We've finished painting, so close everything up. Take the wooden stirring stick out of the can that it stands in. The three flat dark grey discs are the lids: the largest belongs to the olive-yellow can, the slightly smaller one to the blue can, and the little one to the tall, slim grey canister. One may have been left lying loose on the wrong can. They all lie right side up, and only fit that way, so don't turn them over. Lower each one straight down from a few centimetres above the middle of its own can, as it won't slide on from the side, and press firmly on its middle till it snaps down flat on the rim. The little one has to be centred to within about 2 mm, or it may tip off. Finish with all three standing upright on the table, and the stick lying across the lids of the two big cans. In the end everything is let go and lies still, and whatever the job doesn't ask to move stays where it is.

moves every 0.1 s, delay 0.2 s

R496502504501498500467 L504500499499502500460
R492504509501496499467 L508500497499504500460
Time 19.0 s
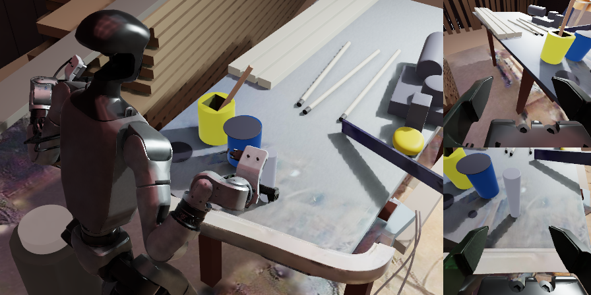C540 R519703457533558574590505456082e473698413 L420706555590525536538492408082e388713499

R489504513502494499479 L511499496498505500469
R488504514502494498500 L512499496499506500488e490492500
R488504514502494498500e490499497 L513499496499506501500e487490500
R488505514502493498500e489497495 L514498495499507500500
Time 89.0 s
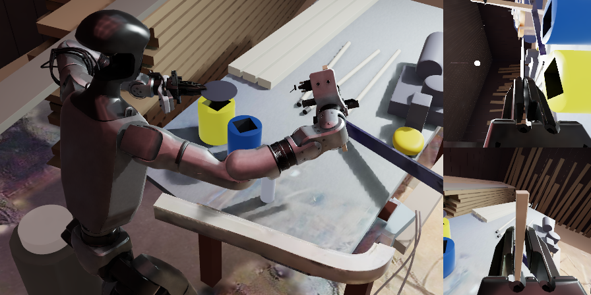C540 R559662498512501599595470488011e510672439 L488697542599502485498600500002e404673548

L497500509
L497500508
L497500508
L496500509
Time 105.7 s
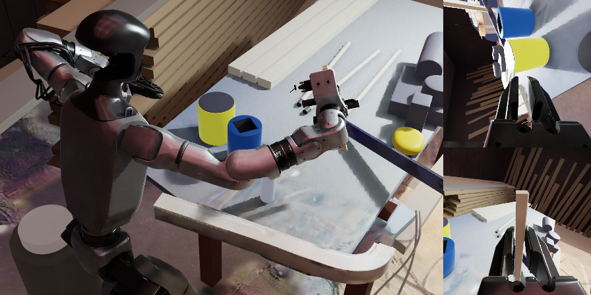C540 R559662498512501599595470488011e510672439 L458703545590542488459591508010e386657532

L484511501498498495500
L484511502498498495500
L484512501498498494500
L484512501499498494500
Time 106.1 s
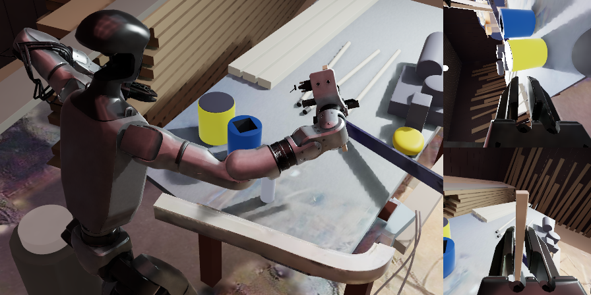C540 R559662498512501599595470488011e510672439 L454705545593535489465594506010e385657532

L485511501499498495500
L485511501499498495500
L486513501499497495500
L486515501499497495500
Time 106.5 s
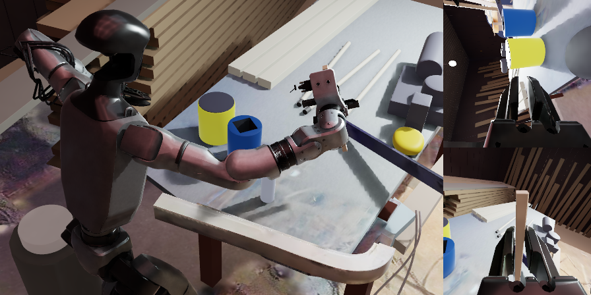C540 R559662498512501599595470488011e510672439 L449709545596527490474596504010e386659534

L486515501499497496500
L485515501499498496500
L485514501500498496500
L485514501500498496500
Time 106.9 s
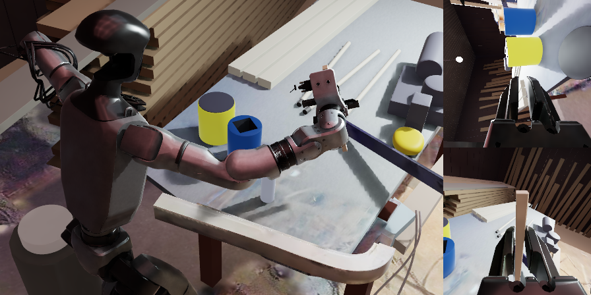C540 R559662498512501599595470488011e510672439 L445713545598520492480598502010e387662536

L486513501500498496500
L487513501499498497500
L487512500499498497500
L488511500499498498500
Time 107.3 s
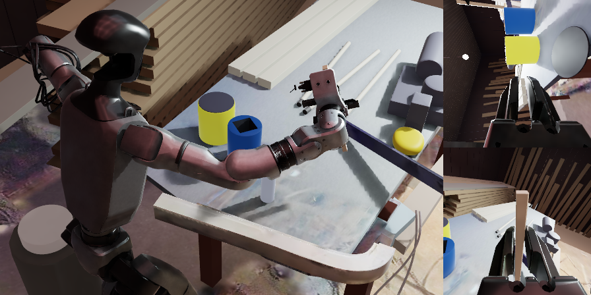C540 R559662498512501599595470488011e510672439 L442717545599513493487599501010e389667539

L489510501500498498500
L489509501500498499500
L490509501499498499500
L490508501499498499500
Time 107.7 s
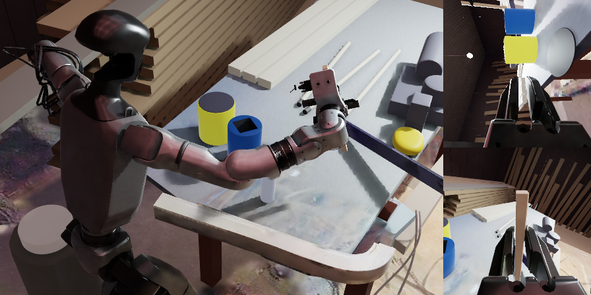C540 R559662498512501599595470488011e510672439 L439720544599509493491600501010e390671541

L491508501
L491508501500498500500
L492507501499498500500
L492507501e495507497
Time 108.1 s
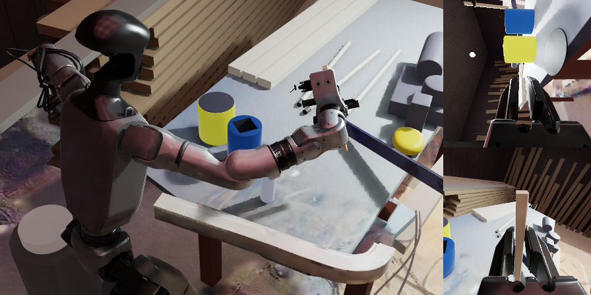C540 R559662498512501599595470488011e510672439 L438722544600506493494600500010e390674541

L491506501499498500500e495507496
L495503501
L499501502501500496500
L494505500
